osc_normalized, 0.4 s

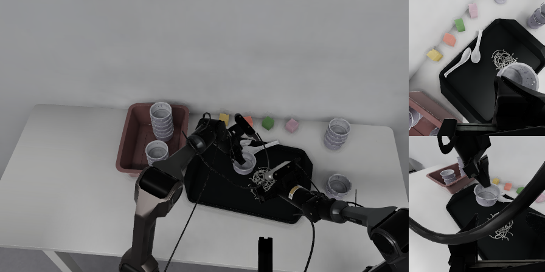R 316 -49 142, 68 54 -50, 62 -79 -1, 99. L 399 42 147, 25 -39 -89, -83 -55 0, 4. Camera -322 98 1237, 58 4 -81, 7 -100 0

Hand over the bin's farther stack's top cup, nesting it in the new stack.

[-0.002, 0.022, 0.002, 0.001, 0.000, 0.007, -1.00, -0.013, -0.022, -0.008, -0.003, -0.006, -0.028, 1.00]
